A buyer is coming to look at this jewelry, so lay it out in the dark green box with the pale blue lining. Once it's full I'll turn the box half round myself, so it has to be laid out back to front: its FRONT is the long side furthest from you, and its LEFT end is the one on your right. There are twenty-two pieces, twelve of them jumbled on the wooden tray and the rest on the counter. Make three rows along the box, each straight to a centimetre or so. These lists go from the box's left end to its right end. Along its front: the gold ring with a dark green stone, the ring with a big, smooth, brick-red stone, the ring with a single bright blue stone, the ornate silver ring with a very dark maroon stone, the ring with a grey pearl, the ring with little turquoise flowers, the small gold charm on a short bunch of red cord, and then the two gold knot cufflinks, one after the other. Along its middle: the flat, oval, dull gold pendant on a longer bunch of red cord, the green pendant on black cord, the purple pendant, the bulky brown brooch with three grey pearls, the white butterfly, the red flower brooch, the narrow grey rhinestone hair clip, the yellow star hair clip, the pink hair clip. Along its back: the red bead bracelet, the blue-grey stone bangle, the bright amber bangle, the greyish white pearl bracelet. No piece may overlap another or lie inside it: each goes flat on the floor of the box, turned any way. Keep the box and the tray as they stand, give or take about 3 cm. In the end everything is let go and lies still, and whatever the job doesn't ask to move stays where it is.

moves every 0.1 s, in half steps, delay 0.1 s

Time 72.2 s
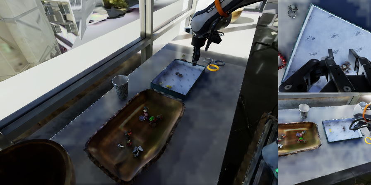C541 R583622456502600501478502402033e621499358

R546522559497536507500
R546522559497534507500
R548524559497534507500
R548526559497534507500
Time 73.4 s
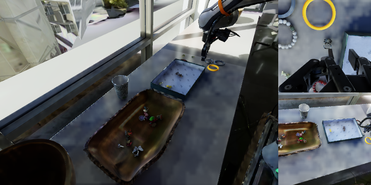C541 R603625473503600501447502415033e623505368

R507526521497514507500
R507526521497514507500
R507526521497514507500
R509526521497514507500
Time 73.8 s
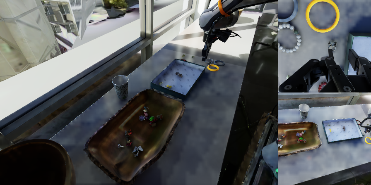C541 R605626475503600501443502418033e623506369

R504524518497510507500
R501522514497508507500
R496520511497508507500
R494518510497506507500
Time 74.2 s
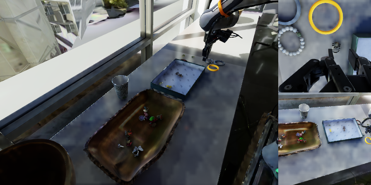C541 R607627476503600500441502419033e623507370

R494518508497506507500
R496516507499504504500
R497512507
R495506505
